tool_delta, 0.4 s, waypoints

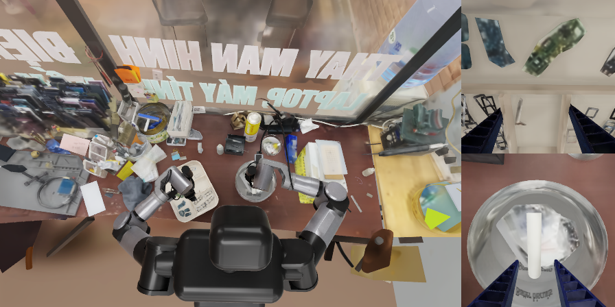R 148 1200 287, 1 97 25, 100 0 -2, 46. L -200 1297 241, 0 100 0, -51 0 86, 81. Camera 1322, 1 94 33, 100 -1 0

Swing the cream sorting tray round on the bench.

R500500500500500500501 L500500499500500451459
